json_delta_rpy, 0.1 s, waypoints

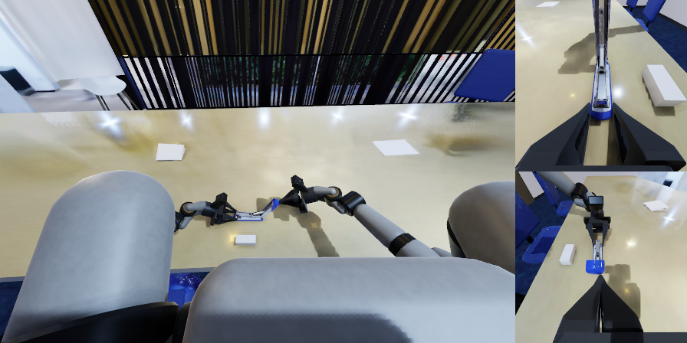R 446 -31 103, 1 91 -42, 100 -1 0, 0. L 437 156 16, 2 -89 -46, -100 -1 -1, 33. Base. Camera 65 60 672, 69 0 -72, 0 -100 0

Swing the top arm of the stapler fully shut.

{"right": {"position": {"x": -3.5, "y": 33.0, "z": 12.7}, "rotation": {"roll": 2.2, "pitch": 0.0, "yaw": 0.0}}, "left": {"position": {"x": -0.3, "y": 0.0, "z": 0.0}, "rotation": {"roll": 0.0, "pitch": 0.0, "yaw": -0.1}, "grip": 0.00}}
